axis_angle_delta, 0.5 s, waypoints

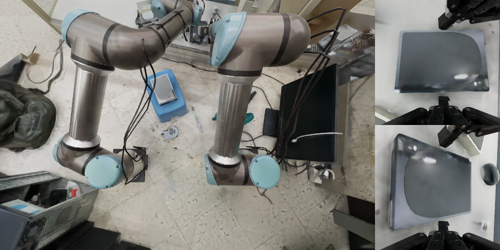R 788 -148 27, 65 4 -76, 76 -5 64, 0. L 803 -8 27, -1 -25 -97, -100 6 0, 1. Camera 78 -10 838, 16 0 -99, 0 -100 0

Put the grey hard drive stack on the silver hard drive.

right position: 0.0 0.9 -0.4; rotation: -0.67 -0.65 -0.35 0.1; gripper: 0.0
left position: 0.0 -0.7 -0.5; rotation: 0.72 -0.70 -0.02 0.1; gripper: 0.0
